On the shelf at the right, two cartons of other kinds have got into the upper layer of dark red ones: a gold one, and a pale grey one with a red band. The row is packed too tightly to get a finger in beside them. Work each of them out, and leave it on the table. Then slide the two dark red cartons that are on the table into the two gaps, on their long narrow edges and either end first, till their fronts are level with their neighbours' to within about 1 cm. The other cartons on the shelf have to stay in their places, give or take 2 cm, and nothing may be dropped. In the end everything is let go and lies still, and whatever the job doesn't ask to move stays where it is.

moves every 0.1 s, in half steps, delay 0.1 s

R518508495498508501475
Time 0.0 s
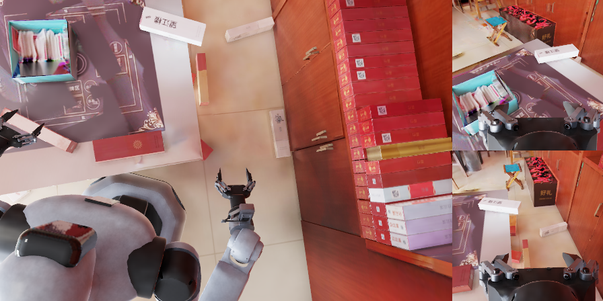C580 R551801270500561579600499500090e510755130 L388801309536561570589500454090e355747166

R536514491498516501475
R570522484496532502482e491502500
R595526480496544502500e495512507
R605522482494548501500
R610512491495550503500
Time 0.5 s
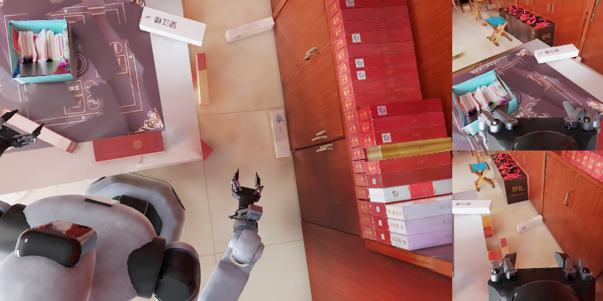C580 R567806266520563575597500474065e510757131 L388801309536561570589500454090e355747166

R615492504497550504500e610478504
R615492504495548503500e634472512
R615482508494550501500
R615472517495550503500
R615456531498548501500e612534591
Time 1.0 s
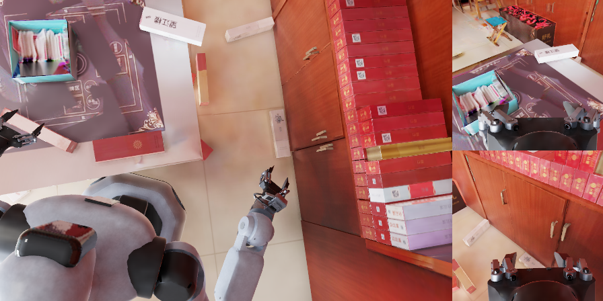C580 R598804266550567554573501432065e531759140 L388801309536561570589500454090e355747166

R620448533498550501500e610536612
R619442535498550501500
R620434541499548503500
R616436542499546503500e619462626
R612436539498546501500e621428613
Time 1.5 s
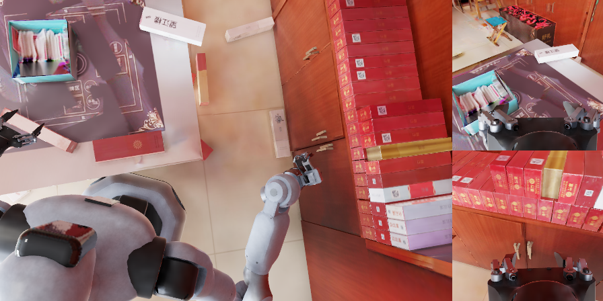C580 R627791273567570525535500406065e557766169 L388801309536561570589500454090e355747166

R587454525497534499500
R559470519498524501500
R527490509499512503500e531464525
R513494503e518472500
hold
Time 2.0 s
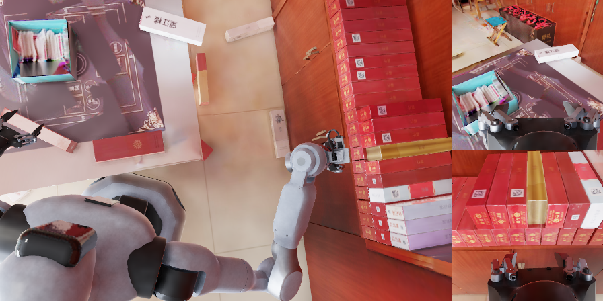C580 R643782279570571509513500401065e574755186 L388801309536561570589500454090e355747166

hold
hold
hold
R521496501500500500460
R539492502500500500460
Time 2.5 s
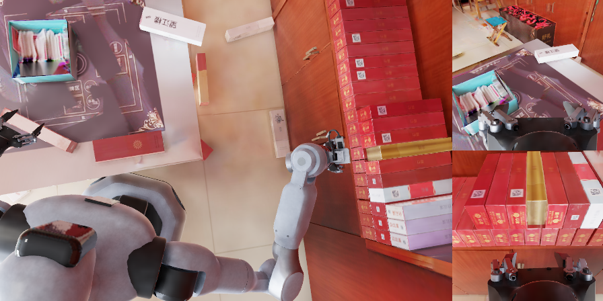C580 R644782279570571509513500401059e575752186 L388801309536561570589500454090e355747166

R580482502499500498466e534436500
R609476502500500500485e542418508
R632474495497504499495
R631486500
R623496504e520468553
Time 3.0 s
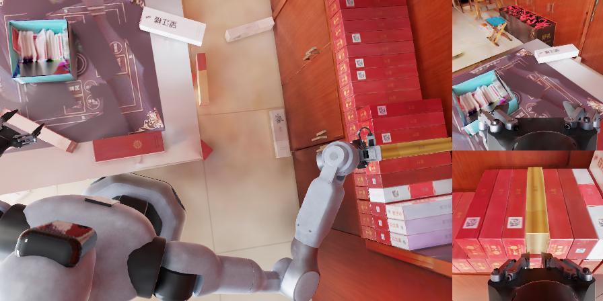C580 R667777281570571510515499401020e582741190 L388801309536561570589500454090e355747166

R620500506e516472562
R616504503
R607510508
R569522507
R536530500
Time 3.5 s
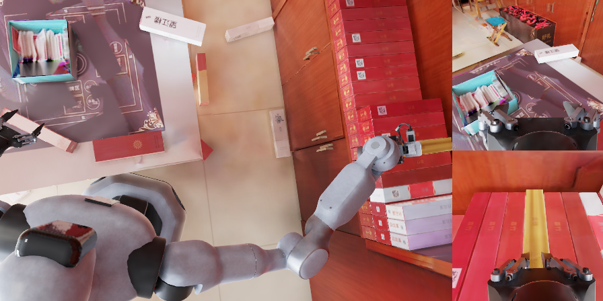C580 R694777283571570510515499401020e585737206 L388801309536561570589500454090e355747166

R512528501e504484503
R503522501e507482492
R504506495
R501506497
R499504498
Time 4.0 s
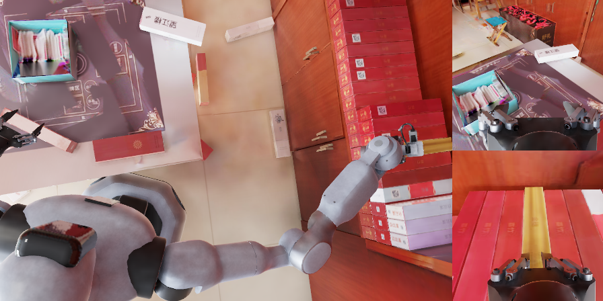C580 R699782284570571509513500401020e585734210 L388801309536561570589500454090e355747166

R499504498
R499504498
R499504498
R499504498
R499504498
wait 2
R487502496
R475504495
R463504499
R458504501
R457504504e504480460
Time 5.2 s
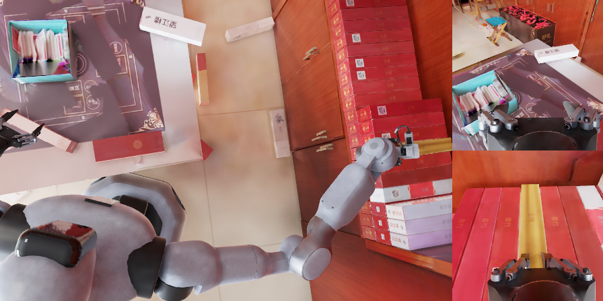C580 R695782282570571508512499401020e586734205 L388801309536561570589500454090e355747166

R458504506e506476463
R472504507
R485504510
R491504509
R492504511
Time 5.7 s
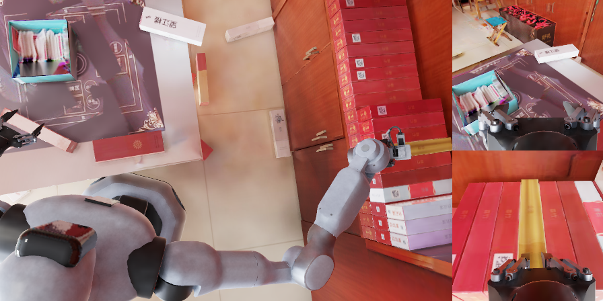C580 R690782281570571508512499401020e586731199 L388801309536561570589500454090e355747166

R492504511
R492504511
R494502510
R495502507
R495502507
R496502505
R497502504
R497502504
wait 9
R498504501
R498506501
R494506501
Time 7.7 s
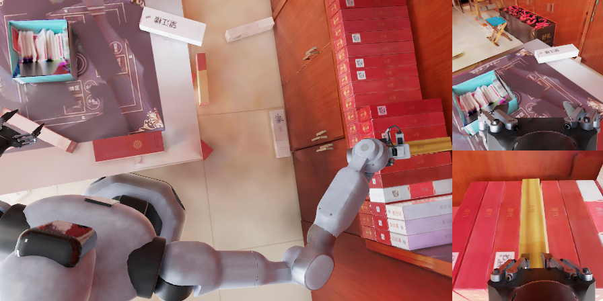C580 R689782282570571508513499401020e586731199 L388801309536561570589500454090e355747166

R491506500
R488504499
R487506500e503484487
R487506500e503482487
R487506500
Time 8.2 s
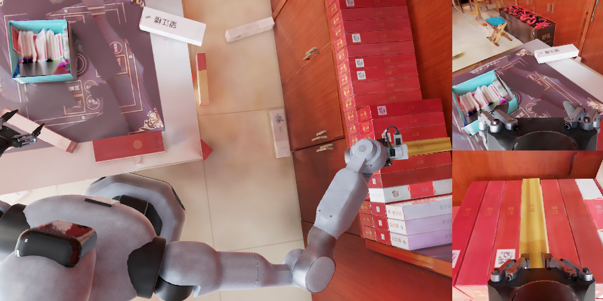C580 R687782282570570509512500401020e587729197 L388801309536561570589500454090e355747166

R491506500
R496506500
R497506499
R497504499
R497504499
R497504499
R497504499
R497504499
R497504499
R497504499
R497504499
R499504498
R499504498
R495506498
R492506497
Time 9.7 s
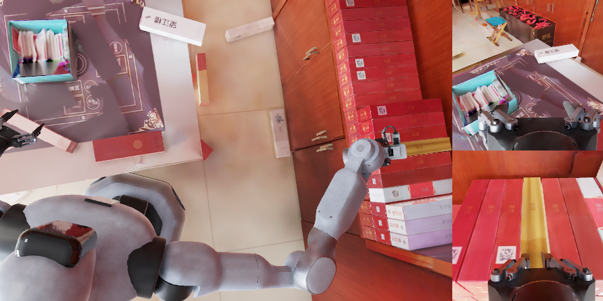C580 R686782282570571509513500401020e587728196 L388801309536561570589500454090e355747166

R489506497
R487506497
R486506498
R485506497
R485508497
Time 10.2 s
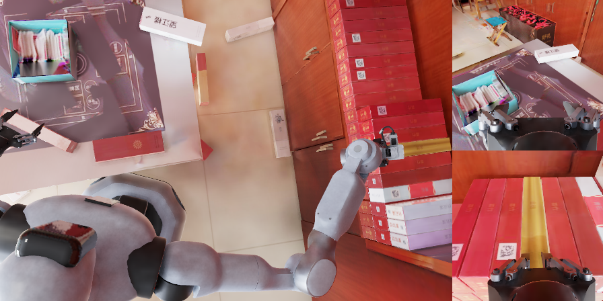C580 R684782282571570509513500401020e587727195 L388801309536561570589500454090e355747166

R485508497
R485508497
R485508497
R487508496
R487508497
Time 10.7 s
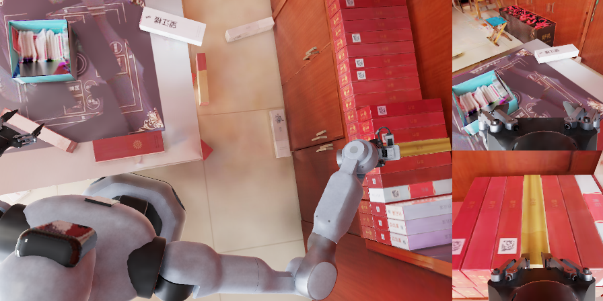C580 R681782281571570509513500401020e587726193 L388801309536561570589500454090e355747166

R490508498
R494506496
R496506497
R496506497
R496506497
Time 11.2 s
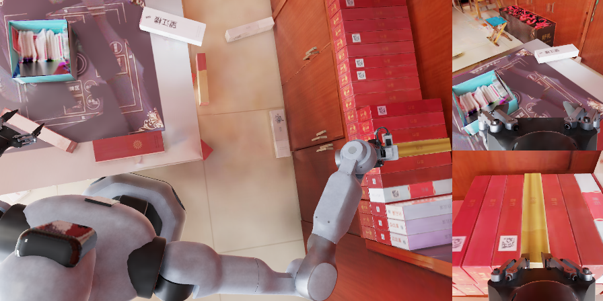C580 R680782281570570509513500401020e587725192 L388801309536561570589500454090e355747166

R497506499
R497506499
R496506497
R496506497
R497506499
R497506499
R496506497
R496506497
R493492499500500500540
R490478498500500500540
R468484494500500500534
R450486490501500497515
R463516494498498496506
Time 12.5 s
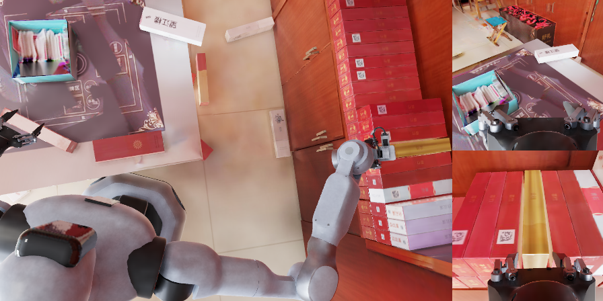C580 R674782281569572509513500401060e587724191 L388801309536561570589500454090e355747166

R492544497
R516544496
R527530495
R534504496
R534490496
